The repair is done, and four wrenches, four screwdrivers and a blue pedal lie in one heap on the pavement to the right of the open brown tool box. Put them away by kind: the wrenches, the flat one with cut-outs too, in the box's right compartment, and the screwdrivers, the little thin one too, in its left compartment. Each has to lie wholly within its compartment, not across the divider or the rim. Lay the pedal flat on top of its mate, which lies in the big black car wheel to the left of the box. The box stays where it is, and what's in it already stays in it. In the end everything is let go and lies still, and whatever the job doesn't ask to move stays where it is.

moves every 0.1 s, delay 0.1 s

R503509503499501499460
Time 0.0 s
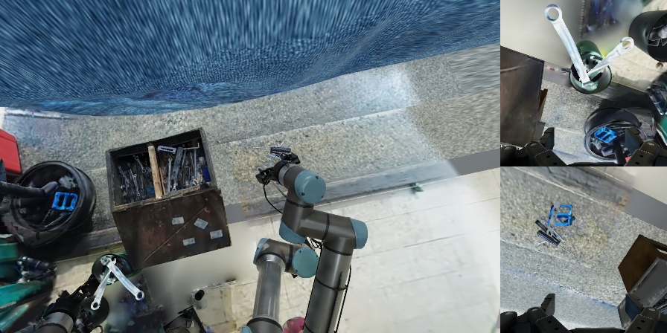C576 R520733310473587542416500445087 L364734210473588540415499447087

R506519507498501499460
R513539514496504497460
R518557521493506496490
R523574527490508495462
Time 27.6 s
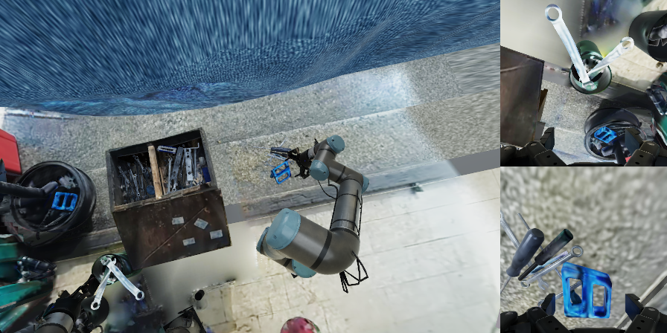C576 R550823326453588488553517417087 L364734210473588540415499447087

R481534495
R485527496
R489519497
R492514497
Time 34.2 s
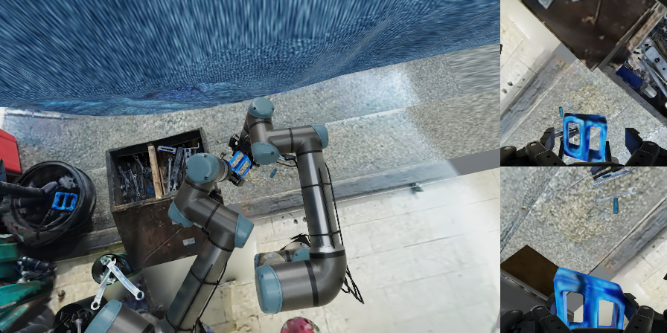C576 R495755317479594472580500440081 L484738305513597519419500558087

L510503507
L506502504
L503501502
L502501501
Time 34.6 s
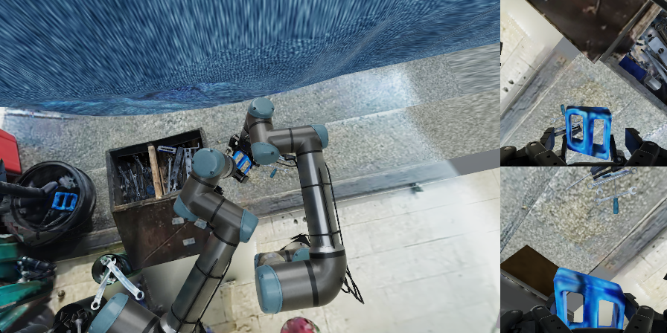C576 R495755317479594472580500440081 L487738307514597518420500560087

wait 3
L502509502
L502517504
L504532507499501500500
L505545510
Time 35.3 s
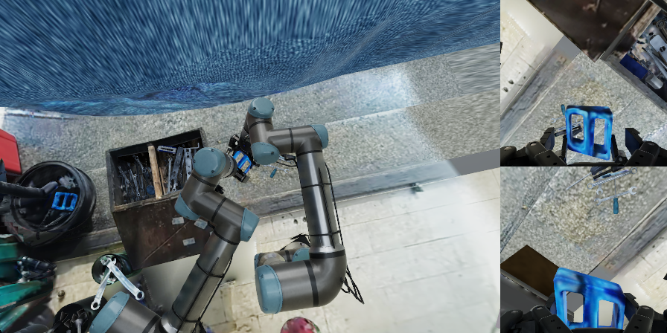C576 R495755317479594472580500440081 L487740307514597518420500560087

L505546510
L504544509
L503535507
L501527505
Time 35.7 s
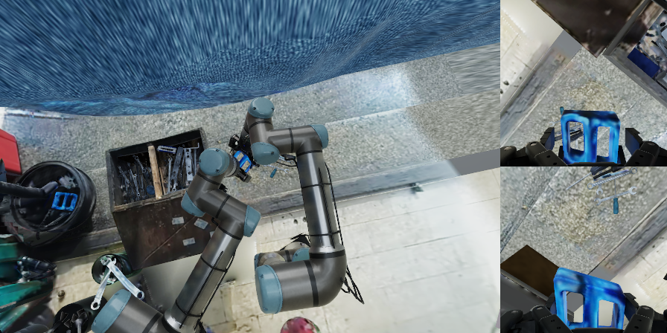C576 R495755317479594473580500440081 L489752310514598517421501561087

L501520503
L500514502
L500509501500500500460
L499506501500500500460
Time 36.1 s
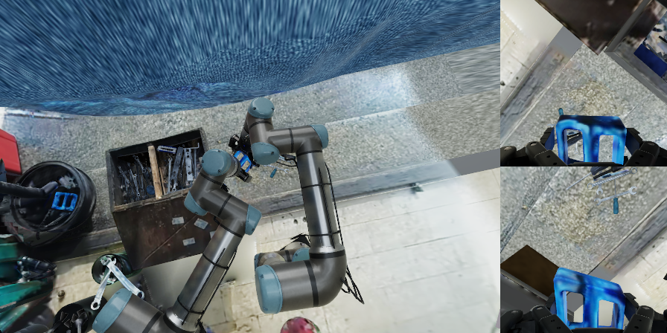C576 R495755317479594473580500440081 L489756311514598517421501561087

L499503501500500500460
L499502500
L499502500500500500460
L499502500500500500460
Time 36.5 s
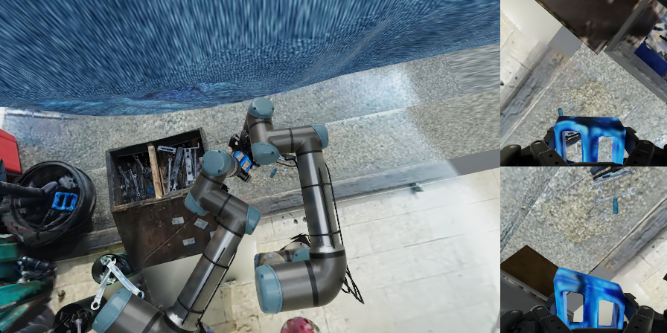C576 R495755317480594473580500440081 L489756311514598517421501561082

L499502500500500500460
hold
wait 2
R499500500500500500514
R499500500500500500507
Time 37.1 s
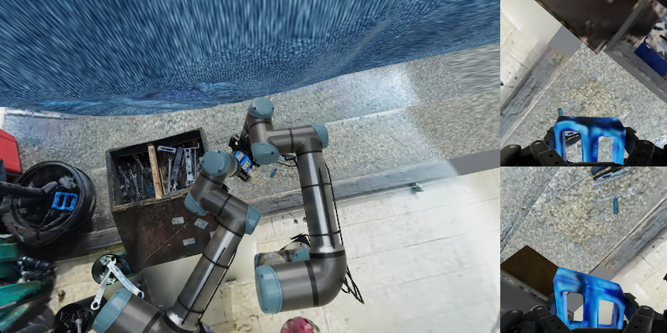C576 R495755317479594473580500440081 L489757311514598517421501561082

R499500500500500500507
R499500500499500500507
R501493502499500500507
R504487504
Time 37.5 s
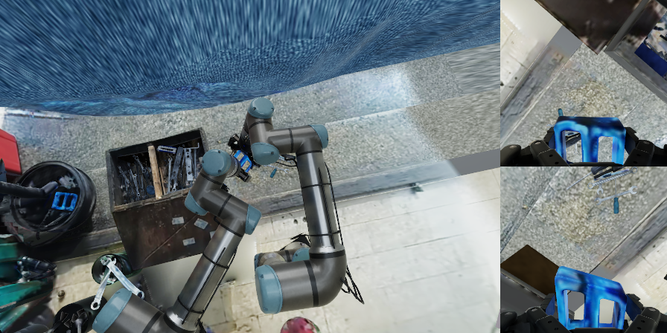C576 R494755317479594473580500440087 L489757311514598517421501561082

R511476510
R518467516
R534473526502506498500 L493491496
R548481534503512497500 L486482493500499500490
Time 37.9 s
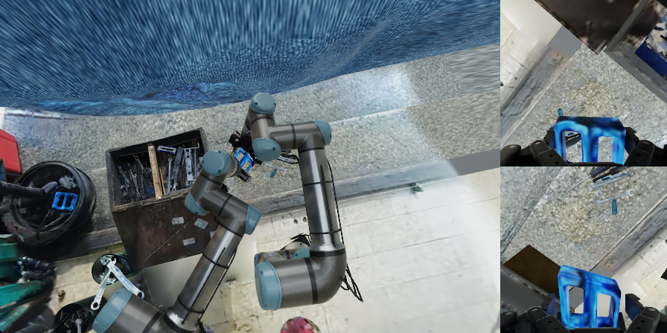C576 R496750319479594472580500440087 L489757311514598517421501561082

R560503536505521495460 L468467486500497500490
R567522536506528493460 L452453479500496500490
R563547527508536490460 L432455475500495500490
R558565518508541488490 L415460471500495500490
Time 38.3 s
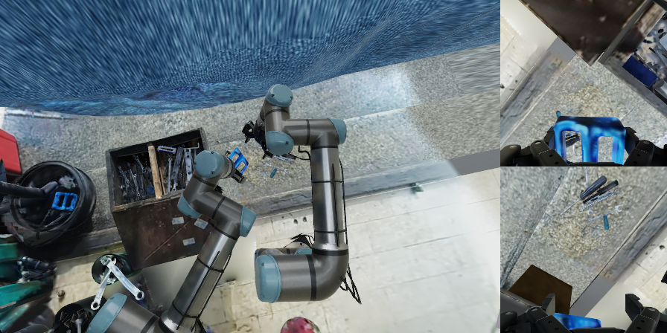C576 R509749327479595479570500429082 L483751308513598517420501559082

R550580509508546486460 L403473470500494500490
R545589502507549485462 L395484470500493500490
R541593498506550484476 L391491470500492500490
R539596496505551484477 L388495470501492500490
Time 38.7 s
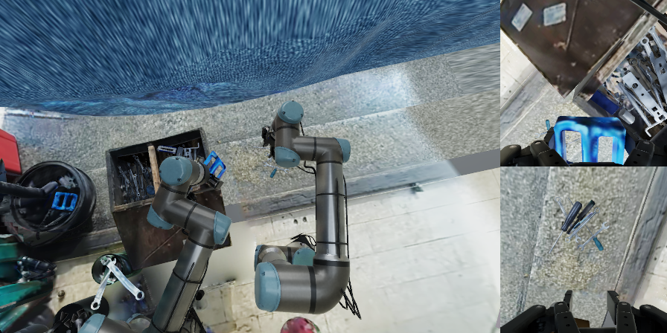C576 R521767331484598492540499408043 L461744301512598517417501555082

R538597495503550484485 L388496470501491500490
R538597494502548484500 L387497470501491500490
R536593493500543485500 L387498471501491500490
R535589493499538487500 L387498471500491500490
